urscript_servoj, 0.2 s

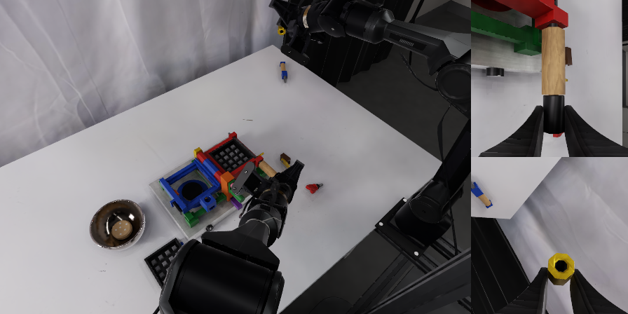R joints -5 101 -88 -30 29 -102, 521 -328 282, 82 -22 -53, 53 64 56, 20. L joints -62 106 -51 -1 -12 -69, 246 -97 81, 41 -65 -64, 3 -69 72, 18. Camera 0 227 697, 49 -37 -79, -60 -80 0
servoj([-0.0844, 1.7625, -1.5314, -0.5302, 0.5049, -1.7782]) # right
rq_move(204) # right
servoj([-1.0755, 1.8491, -0.8914, -0.0232, -0.2137, -1.2104]) # left
rq_move(209) # left

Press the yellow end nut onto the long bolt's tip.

rq_move(237) # right
servoj([-1.0554, 1.8708, -0.9227, 0.0219, -0.1872, -1.2315]) # left
rq_move(249) # left
